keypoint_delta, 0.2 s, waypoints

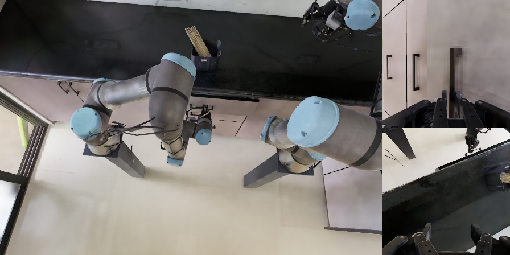R 486 700 690, -14 96 23, -86 -24 45, 70. L 99 1192 573, 8 64 77, 6 -77 63, 17. Camera 1054, 2 93 36, 100 -2 0

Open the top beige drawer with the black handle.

R488509512486500491499500494 L497496480498516488498506491
